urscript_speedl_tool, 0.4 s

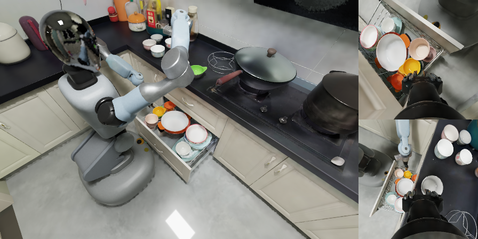R -12 606 934, -6 96 27, 43 -22 88, 35. L -242 1062 958, 25 96 -10, -96 26 6, 27. Camera 1334, 1 79 61, 100 -1 0

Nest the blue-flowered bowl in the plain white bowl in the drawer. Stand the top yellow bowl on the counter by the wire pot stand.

speedl(in_tool([0.005, 0.011, 0.010, 0.00, 0.01, 0.00]), a=5) # right
rq_move(172) # right
speedl(in_tool([0.003, -0.002, 0.018, 0.00, 0.00, 0.00]), a=5) # left
rq_move(192) # left
